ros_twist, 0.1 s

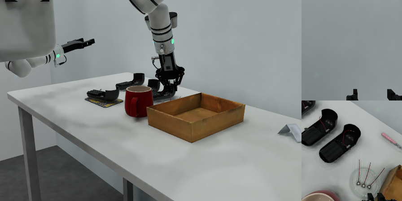R 457 -88 88, 39 14 -91, 59 -79 13, 12. L 466 426 187, 97 15 17, 15 -99 3, 62. Camera -302 -812 362, 65 71 -29, 74 -68 0

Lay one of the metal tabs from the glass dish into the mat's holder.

right_twist: {linear: {x: 0.070, y: 0.069, z: -0.035}, angular: {x: 0.12, y: -0.14, z: -0.01}}
right_gripper: {position: 0.011}
left_twist: {linear: {x: 0.000, y: 0.000, z: 0.000}, angular: {x: 0.00, y: 0.00, z: 0.00}}
left_gripper: {position: 0.062}
